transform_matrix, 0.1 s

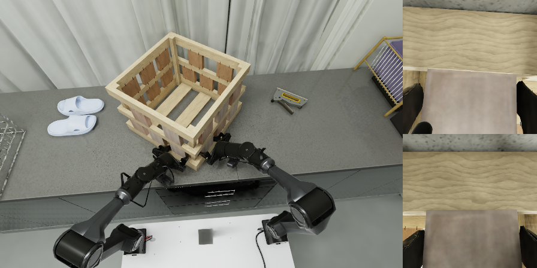R 318 -37 85, 48 64 -60, -79 61 1, 80. L 301 85 83, 65 -51 -56, 61 79 -2, 80. Camera -88 1 882, 51 -2 -86, -7 -100 -2
right matrix: -0.368 -0.795 0.483 0.318 -0.474 0.607 0.638 -0.037 -0.800 0.006 -0.600 0.085; gripper: 0.080
left matrix: -0.451 0.613 0.649 0.301 0.334 0.790 -0.515 0.085 -0.828 -0.015 -0.561 0.083; gripper: 0.080

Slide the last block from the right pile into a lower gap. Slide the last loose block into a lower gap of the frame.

right matrix: -0.367 -0.794 0.485 0.319 -0.473 0.608 0.638 -0.037 -0.801 0.005 -0.598 0.086; gripper: 0.090
left matrix: -0.445 0.613 0.653 0.302 0.336 0.790 -0.513 0.086 -0.830 -0.009 -0.557 0.084; gripper: 0.090
